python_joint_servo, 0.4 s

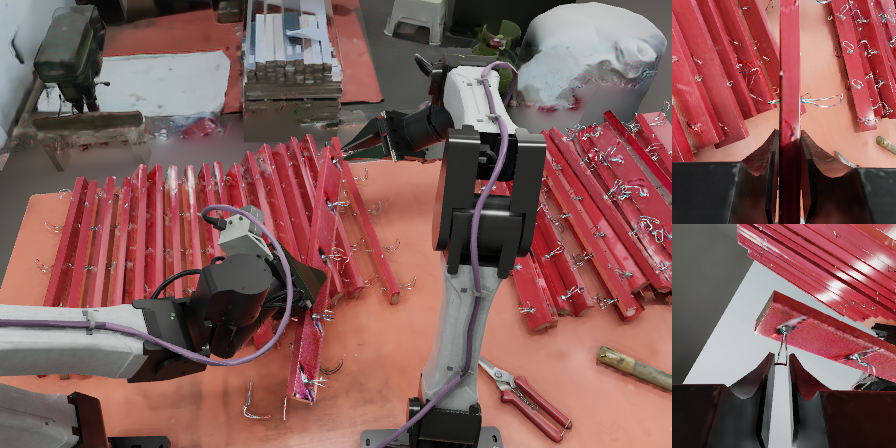R joints -7 116 103 -67 -50 62, 416 -137 210, 21 75 -63, -84 -19 -50, 11. L joints -65 73 30 21 -33 -53, 216 -72 153, 82 -48 -31, -21 -76 62, 15. Camera -182 -95 764, 63 -2 -78, -3 -100 0
right.servo_j([-0.130, 2.033, 1.806, -1.178, -0.874, 1.083])
right.gripper.move(0.011)
left.servo_j([-1.137, 1.269, 0.519, 0.367, -0.571, -0.925])
left.gripper.move(0.015)

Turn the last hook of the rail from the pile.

right.servo_j([-0.081, 2.062, 1.980, -1.241, -0.854, 0.103])
right.gripper.move(0.006)
left.servo_j([-1.136, 1.272, 0.521, 0.381, -0.564, -0.923])
left.gripper.move(0.000)
